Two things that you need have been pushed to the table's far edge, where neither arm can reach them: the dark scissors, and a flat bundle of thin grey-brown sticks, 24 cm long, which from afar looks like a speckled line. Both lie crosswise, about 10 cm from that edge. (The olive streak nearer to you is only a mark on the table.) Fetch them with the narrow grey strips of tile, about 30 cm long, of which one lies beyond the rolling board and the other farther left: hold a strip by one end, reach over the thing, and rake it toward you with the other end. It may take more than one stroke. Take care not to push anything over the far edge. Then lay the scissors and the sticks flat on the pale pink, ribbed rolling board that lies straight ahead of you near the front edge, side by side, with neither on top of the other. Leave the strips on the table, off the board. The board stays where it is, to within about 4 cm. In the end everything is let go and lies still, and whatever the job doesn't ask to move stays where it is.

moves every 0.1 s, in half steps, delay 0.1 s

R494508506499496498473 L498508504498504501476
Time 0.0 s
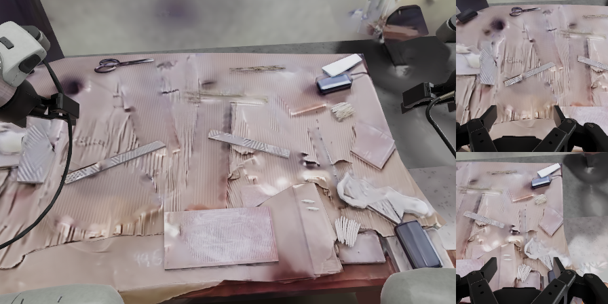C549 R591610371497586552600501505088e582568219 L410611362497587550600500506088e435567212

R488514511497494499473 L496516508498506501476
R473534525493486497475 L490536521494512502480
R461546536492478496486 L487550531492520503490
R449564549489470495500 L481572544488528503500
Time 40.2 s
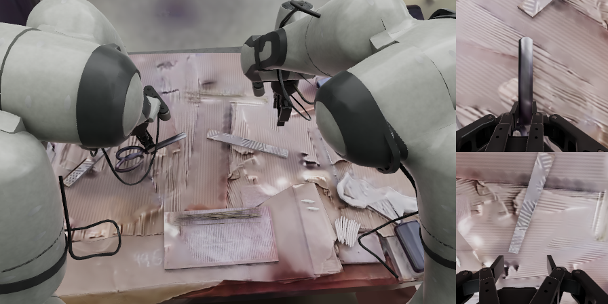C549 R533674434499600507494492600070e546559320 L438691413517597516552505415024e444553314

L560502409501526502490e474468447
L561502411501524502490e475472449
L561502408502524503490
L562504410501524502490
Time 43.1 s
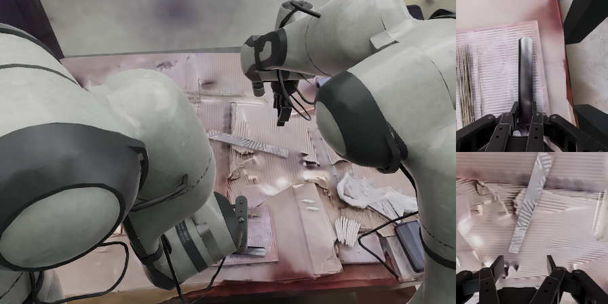C549 R533674434499600507494492600070e546559320 L490707341520598506494508400024e455547291

L500500500500500500520
L500500500500500500520
L500500500500500500520
L500500500500500500512
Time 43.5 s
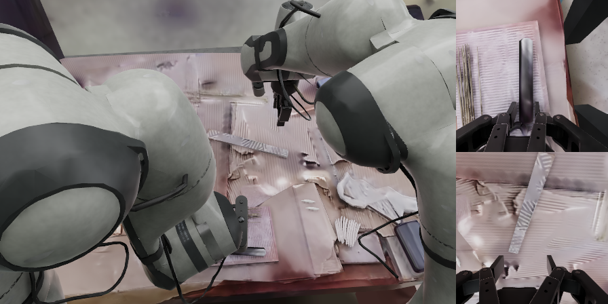C549 R533674434499600507494492600070e546559320 L490707341520598506494508400042e454547291

L500494500
L498488501
L492472503
L486462504
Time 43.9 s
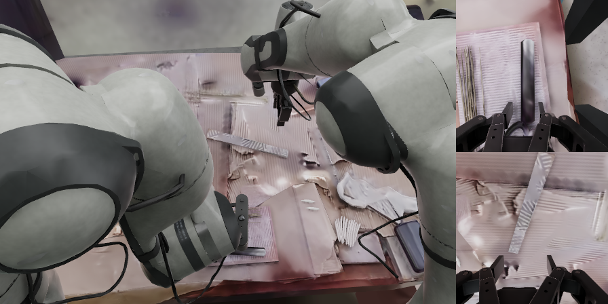C549 R533674434499600507494492600070e546559320 L490704342520598507494508401044e451545290

L475454510497500499526
L465454516498500501526
L451456528498500501522
L443456534498500501513
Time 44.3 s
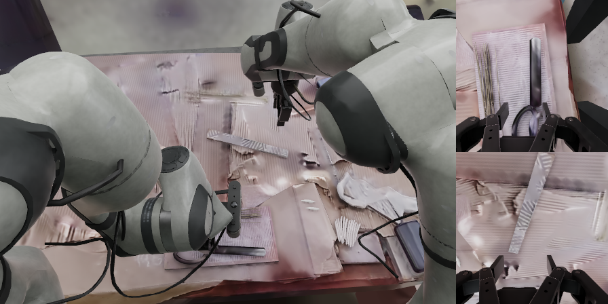C549 R533674434499600507494492600070e546559320 L485696346520598507494508400062e439542285

L432460543
L426462547
L421466551
L422464552
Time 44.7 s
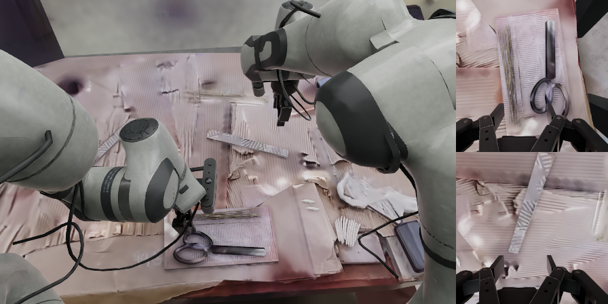C549 R533674434499600508494492600070e546559320 L471688356520598506495508400070e427540279

L422464552
L422464552
L424464551
L425466550
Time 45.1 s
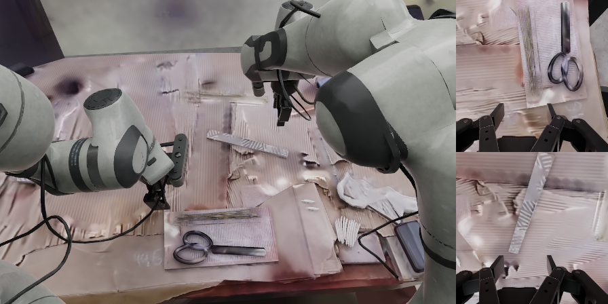C549 R533674434499600508494492600070e546559320 L452680369520598507495508400070e421540276

L437470540
L447476533
L466486521
L476494514
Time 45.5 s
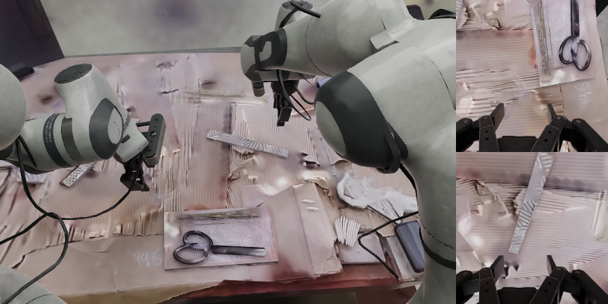C549 R533674434499600507494492600070e546559320 L442675376520598506495508400070e420540276

L491500504
hold
hold
hold
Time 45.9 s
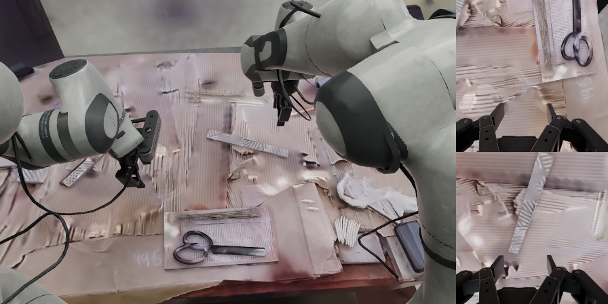C549 R533674434499600507494492600070e546559320 L440674377520598506494507400070e420541277

hold
hold
hold
hold
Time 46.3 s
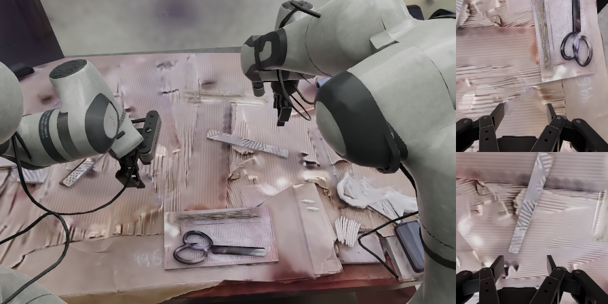C549 R533674434499600507494492600070e546559320 L440674377520598506494507400070e420541277

hold
hold
hold
hold
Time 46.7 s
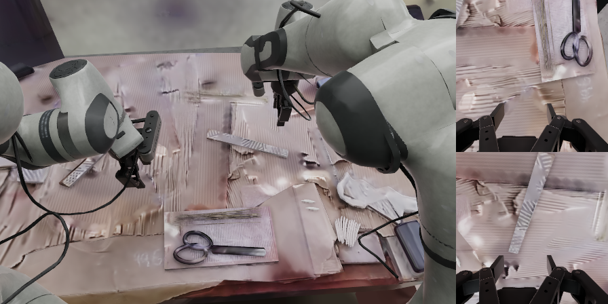C549 R533674434499600507494492600070e546559320 L440674377520598506494507400070e420541277

hold
hold
hold
hold
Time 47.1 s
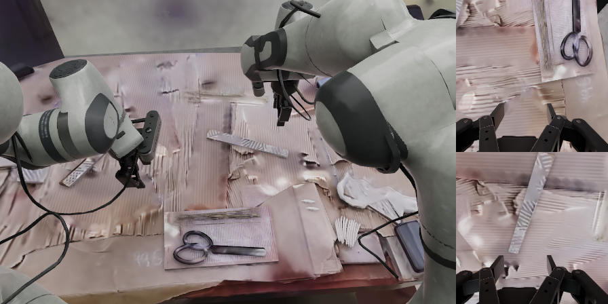C549 R533674434499600507494492600070e546559320 L440674377519598506494507400070e420541277

done
